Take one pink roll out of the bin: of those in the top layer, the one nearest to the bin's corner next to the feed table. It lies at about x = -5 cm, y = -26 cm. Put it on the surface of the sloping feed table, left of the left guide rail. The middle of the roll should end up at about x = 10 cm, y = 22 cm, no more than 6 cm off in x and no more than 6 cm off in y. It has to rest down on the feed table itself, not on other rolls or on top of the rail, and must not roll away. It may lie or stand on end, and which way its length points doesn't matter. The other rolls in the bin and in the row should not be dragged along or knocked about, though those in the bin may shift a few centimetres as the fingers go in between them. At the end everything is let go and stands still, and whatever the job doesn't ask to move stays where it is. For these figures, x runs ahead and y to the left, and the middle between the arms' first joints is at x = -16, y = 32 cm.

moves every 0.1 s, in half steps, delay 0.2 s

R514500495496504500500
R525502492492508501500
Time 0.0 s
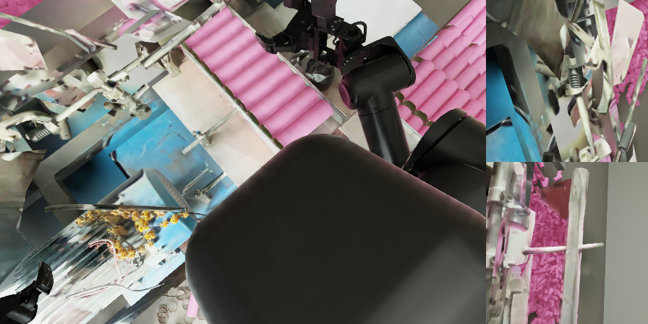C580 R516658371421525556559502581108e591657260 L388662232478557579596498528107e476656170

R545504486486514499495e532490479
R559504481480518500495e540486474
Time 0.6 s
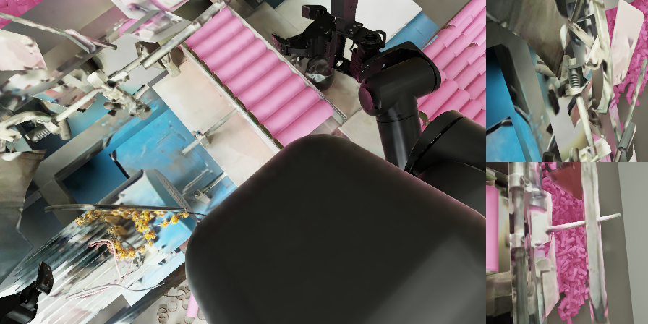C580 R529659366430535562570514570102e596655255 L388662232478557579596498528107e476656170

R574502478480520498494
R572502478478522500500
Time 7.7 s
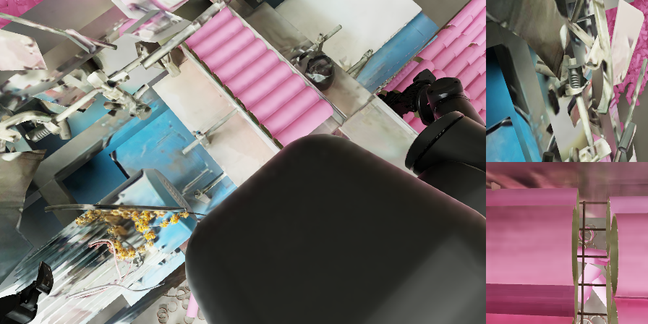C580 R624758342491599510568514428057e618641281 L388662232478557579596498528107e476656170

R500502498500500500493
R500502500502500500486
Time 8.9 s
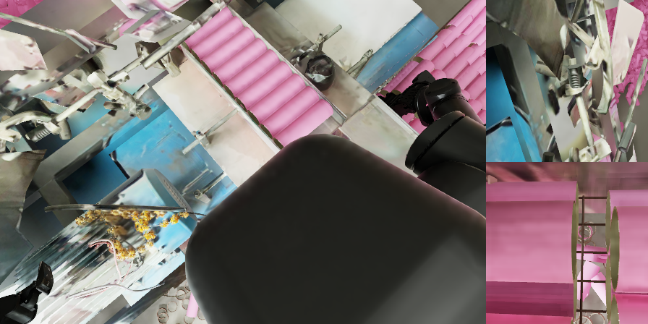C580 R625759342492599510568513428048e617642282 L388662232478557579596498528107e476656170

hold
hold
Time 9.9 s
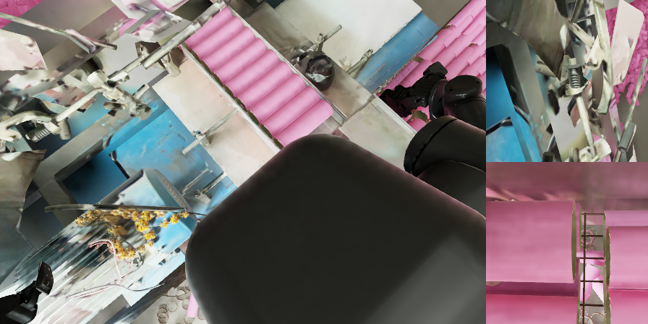C580 R625742342490599511568514428048e625638270 L388662232478557579596498528107e476656170

R521392492
R519392492500498498490
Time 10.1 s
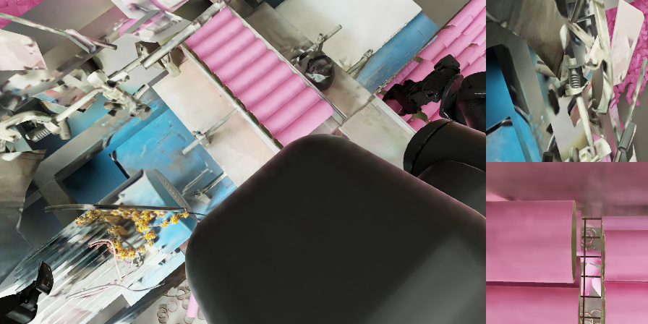C580 R626731341490599511568514428048e628635265 L388662232478557579596498528107e476656170

R518390494
R516390495500494498490e522468478
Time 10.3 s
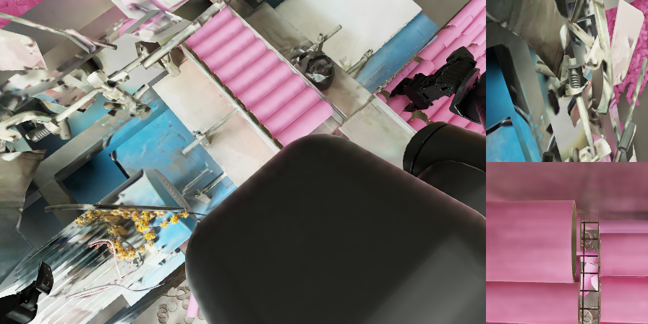C580 R627720340490599511568514428048e631632261 L388662232478557579596498528107e476656170

R514390495500490498490
R512390497500488496490
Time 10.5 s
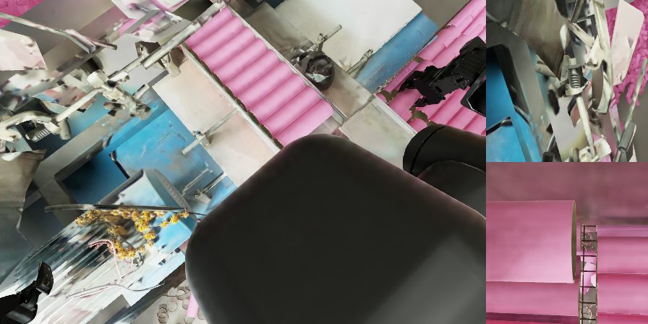C580 R628709340490599510569514429048e633628258 L388662232478557579596498528107e476656170

R510390497500486496490
R497390494498482496490e544416498
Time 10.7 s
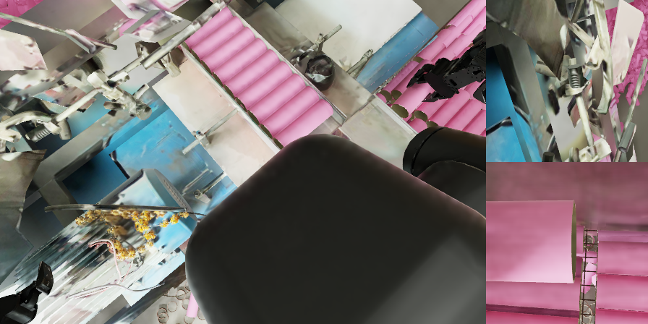C580 R629698339489599510571514431048e636625256 L388662232478557579596498528107e476656170

R489392489497480494490e546402500
R468404479495474492490
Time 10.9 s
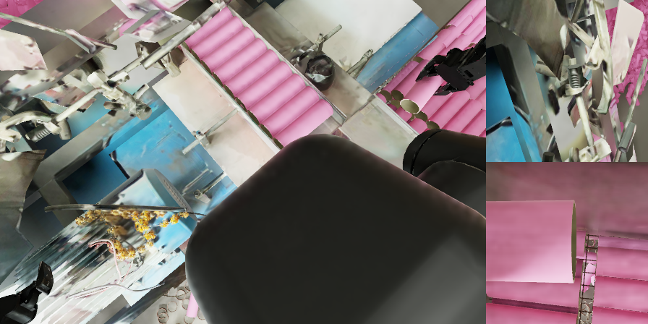C580 R629687339489599509574514435048e639619256 L388662232478557579596498528107e476656170

R453416470495472492490
R439442473497472494490e520428502
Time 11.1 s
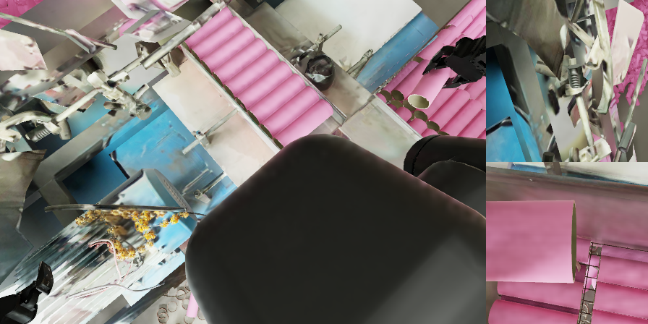C580 R626677338489599507579513440048e643611256 L388662232478557579596498528107e476656170

R440462475498474496490e519426506
R443474469496476494490
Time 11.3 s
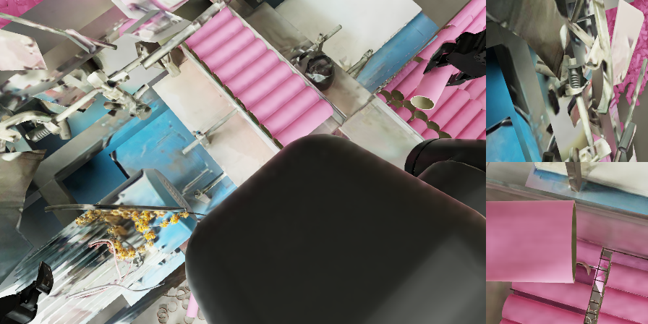C580 R620669335490599506585511448048e645605256 L388662232478557579596498528107e476656170

R439484471496478494490
R433492472498476496490e508454521
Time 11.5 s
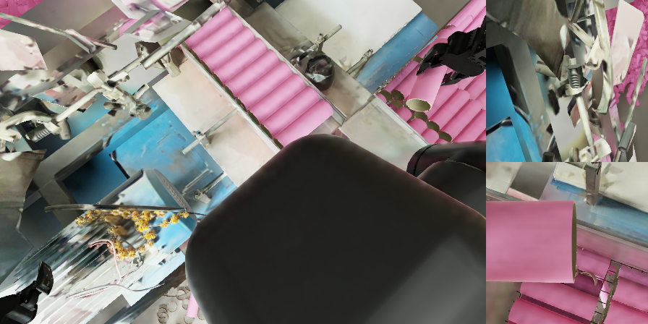C580 R614666333491599504589510456048e647599257 L388662232478557579596498528107e476656170

R431496472498476496490e508446527
R439500469496478494490
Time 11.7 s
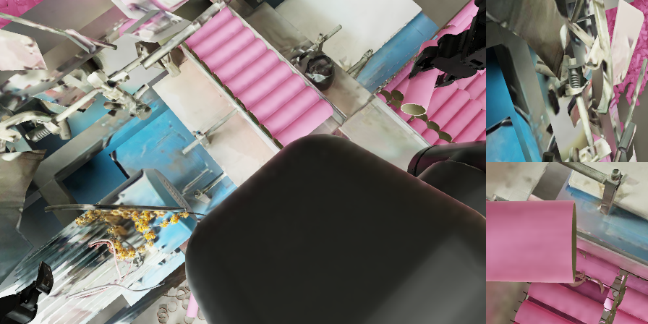C580 R605664330490600503593510464048e647595258 L388662232478557579596498528107e476656170

R435504471496478496490
R435506471496478496490
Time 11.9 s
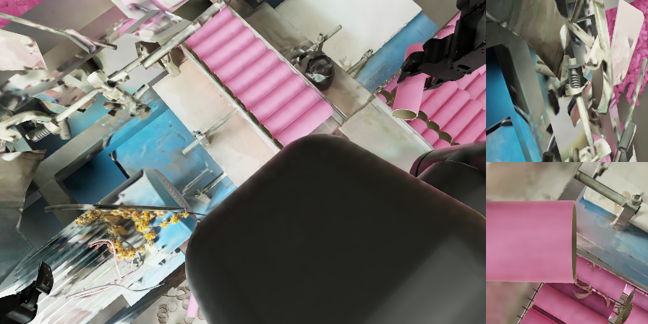C580 R600664328492600502595508469048e648592260 L388662232478557579596498528107e476656170

R433506472498478496490e500472548
R431504472498478496490e499468554
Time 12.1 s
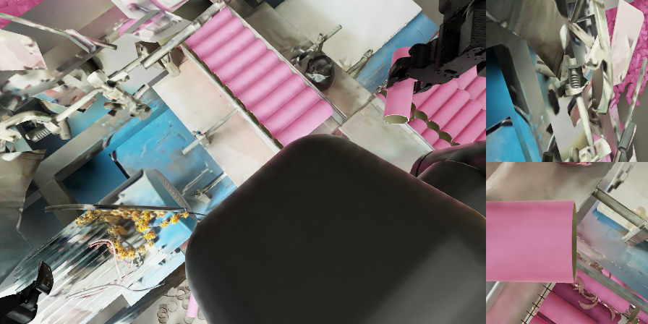C580 R594664325493600500597507476048e648591263 L388662232478557579596498528107e476656170

R435504469496476494490
R435504469496476496490
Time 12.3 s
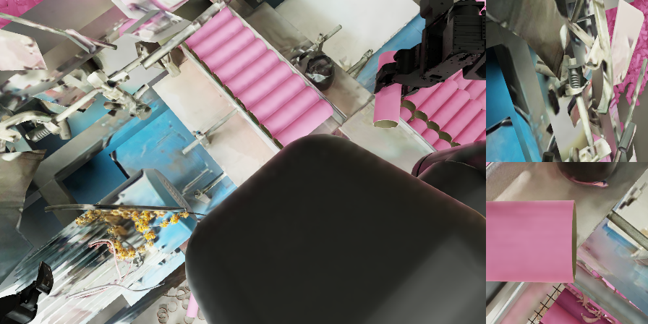C580 R587665323493600499598507483048e648589268 L388662232478557579596498528107e476656170

R433506470496478498490
R433506472498478496490
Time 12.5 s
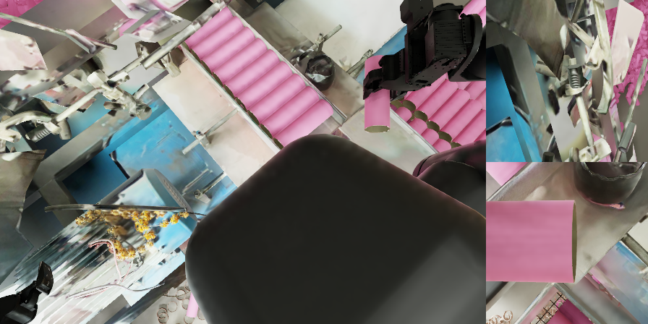C580 R580665320495600497599505491048e647587274 L388662232478557579596498528107e476656170

R433504472498476496490e477488580
R431502472498476498490e471488585
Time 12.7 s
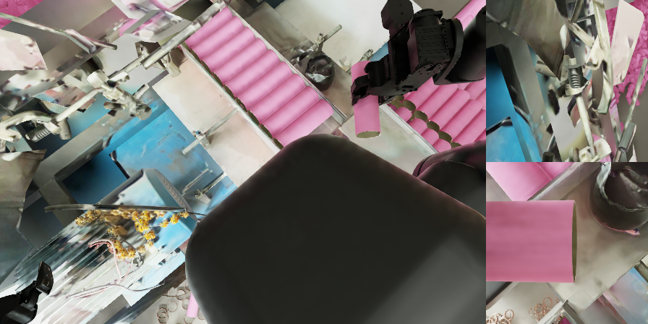C580 R573665318495600496600504498048e646587280 L388662232478557579596498528107e476656170

R433504472498478496490
R433504470498478496490
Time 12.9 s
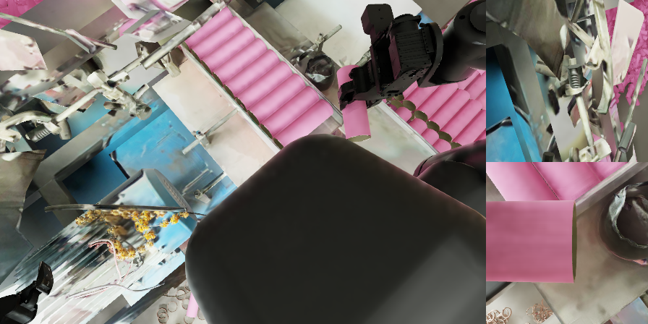C580 R566666315496600495600504505048e644587288 L388662232478557579596498528107e476656170

R433506468496476496490
R433504470496478498490
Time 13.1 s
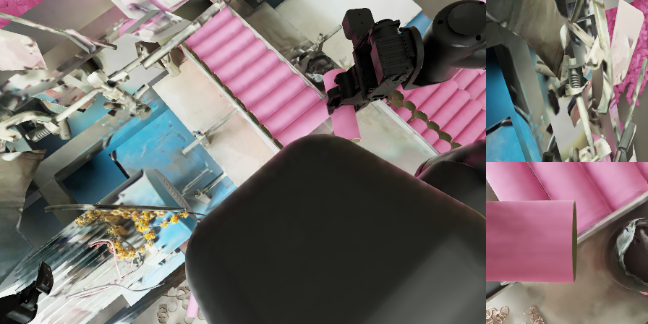C580 R559666313498600495599503512048e640587297 L388662232478557579596498528107e476656170

R433504472498478498490
R433504472498476496490
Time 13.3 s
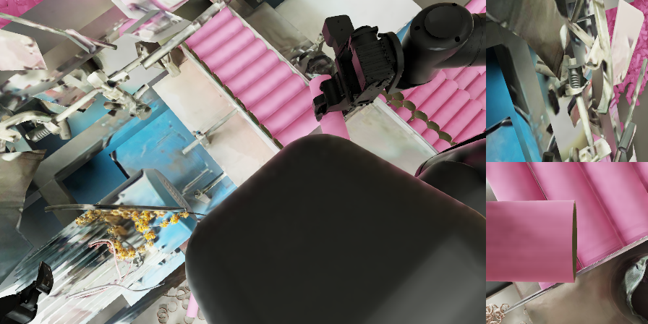C580 R551667310499600493598503521048e633587308 L388662232478557579596498528107e476656170

R433504472498476496490
R433504474498478496490
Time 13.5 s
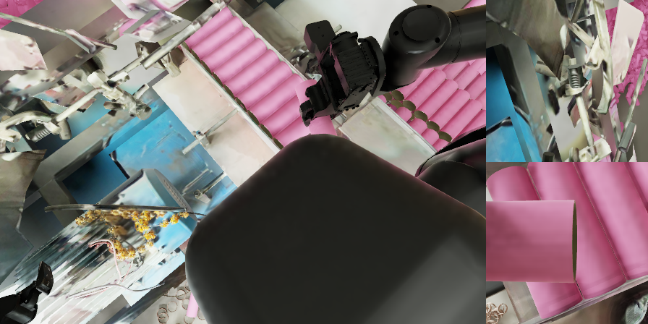C580 R545667308500600492596502527048e628587314 L388662232478557579596498528107e476656170

R433504474498478498490
R434502476498478498490
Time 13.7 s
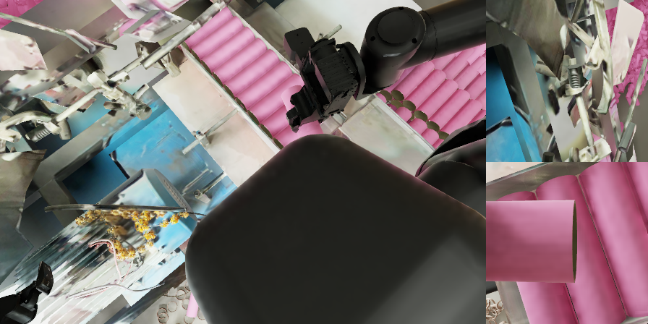C580 R539667305502600491594502534048e619587322 L388662232478557579596498528107e476656170

R432502476498480498490
R432504476498480498490
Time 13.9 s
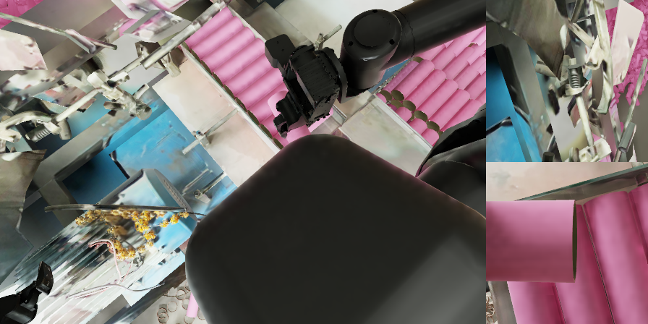C580 R532668302503600491591501541048e610588328 L388662232478557579596498528107e476656170

R438504475498480498490e401490535
R460504483500486498490e431488520
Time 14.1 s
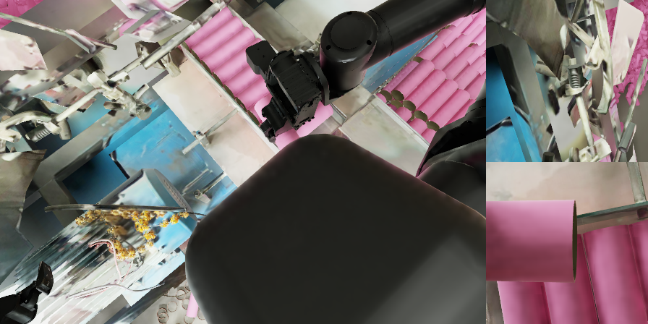C580 R525668300504599490588501547048e601588332 L388662232478557579596498528107e476656170

R469502491502488498490
R469502489500490498490
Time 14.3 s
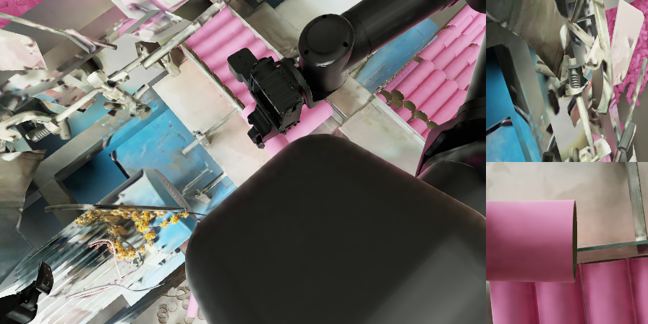C580 R518668297505599490584501554048e591587336 L388662232478557579596498528107e476656170

R469502487500490498490
R475502488500492498490
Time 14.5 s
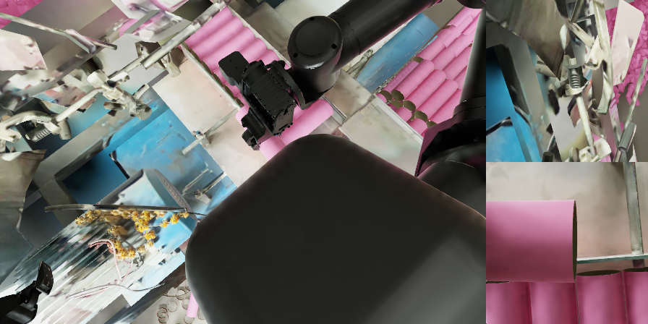C580 R516668297506599490583501556048e587586337 L388662232478557579596498528107e476656170

R481502490498494498490
R485502491498494498490
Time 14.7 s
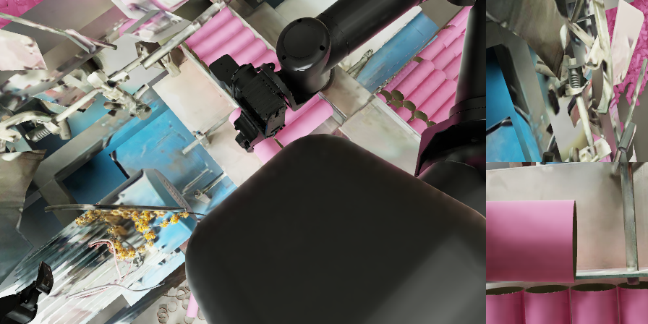C580 R513669296506599490581501558048e583586337 L388662232478557579596498528107e476656170

R487502493
R487502493500494498490
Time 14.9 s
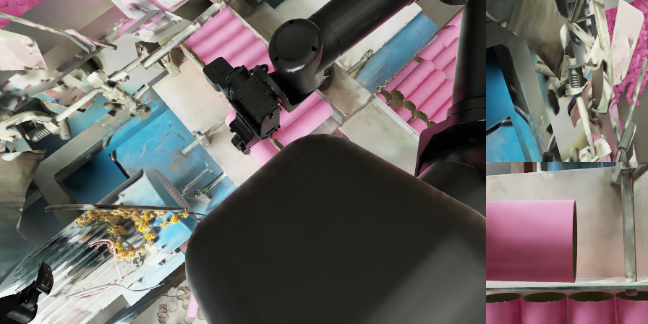C580 R511669295507599490580501560048e580586338 L388662232478557579596498528107e476656170

R487502493
R487500493500496500490
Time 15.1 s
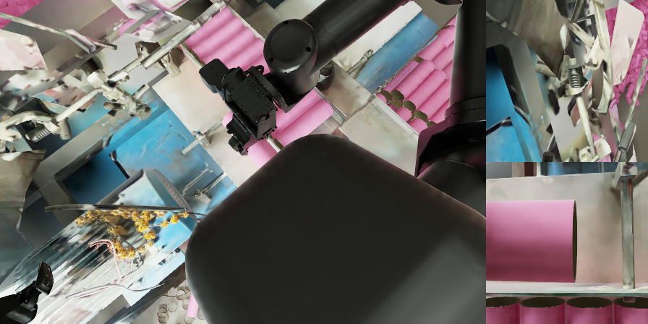C580 R510669294507599490579500561048e578586338 L388662232478557579596498528107e476656170

R494500495
R498502496
